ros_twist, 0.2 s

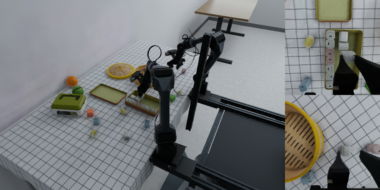R 224 -395 66, 24 -18 -96, -60 -80 0, 54. L 279 13 85, 30 -1 -95, -4 -100 0, 34. Camera -213 932 875, 37 -70 -61, -88 -47 1

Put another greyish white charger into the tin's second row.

right_twist: {linear: {x: -0.007, y: -0.003, z: -0.075}, angular: {x: 0.00, y: 0.00, z: 0.00}}
right_gripper: {position: 0.054}
left_twist: {linear: {x: -0.035, y: 0.001, z: 0.000}, angular: {x: 0.02, y: -0.02, z: -0.06}}
left_gripper: {position: 0.022}
